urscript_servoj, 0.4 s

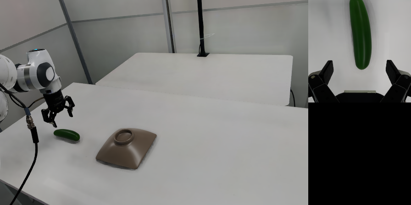R joints 17 20 23 -99 -5 117 -52, 497 397 107, -7 3 -100, 100 4 -7, 89. Camera 119 -535 677, 63 57 -53, 57 -80 -18
servoj([0.2923, 0.3492, 0.4071, -1.7346, -0.0915, 2.0412, -0.9020])
rq_move(0)

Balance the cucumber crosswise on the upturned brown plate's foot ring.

servoj([0.3356, 0.3770, 0.4107, -1.7256, -0.1795, 2.0855, -0.9161])
